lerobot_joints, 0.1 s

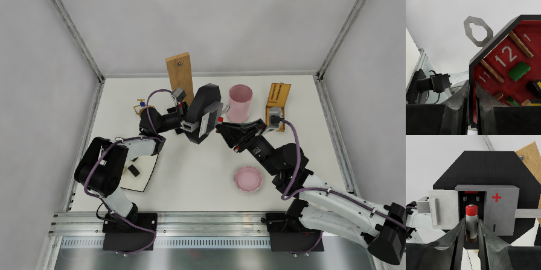R joints 52 50 34 36 6 33, 203 -38 382, 66 66 36, 72 -41 -56, 14. L joints -24 97 44 70 55 -97, 277 10 284, 16 -97 17, -13 15 98, 5. Camera -160 2 970, 49 3 -87, 0 -100 -3
{"right_j1.pos": 52.0, "right_j2.pos": 49.5, "right_j3.pos": 34.3, "right_j4.pos": 35.8, "right_j5.pos": 5.9, "right_j6.pos": 33.1, "right_grip.pos": 16, "left_j1.pos": -23.9, "left_j2.pos": 96.7, "left_j3.pos": 44.2, "left_j4.pos": 70.1, "left_j5.pos": 55.5, "left_j6.pos": -97.0, "left_grip.pos": 6}

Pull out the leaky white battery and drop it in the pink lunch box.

{"right_j1.pos": 50.6, "right_j2.pos": 45.6, "right_j3.pos": 33.5, "right_j4.pos": 33.5, "right_j5.pos": 4.9, "right_j6.pos": 33.5, "right_grip.pos": 0, "left_j1.pos": -23.9, "left_j2.pos": 96.7, "left_j3.pos": 44.2, "left_j4.pos": 70.1, "left_j5.pos": 55.5, "left_j6.pos": -97.0, "left_grip.pos": 0}
